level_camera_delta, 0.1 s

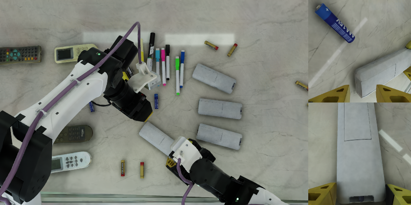R 53 832 25, -56 68 47, 65 2 76, 45. L -41 798 129, 46 82 -34, 64 -57 -52, 24. Camera 847, -1 98 20, 100 1 0

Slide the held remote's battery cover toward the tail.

R507501510503508500490 L500499485491502500499
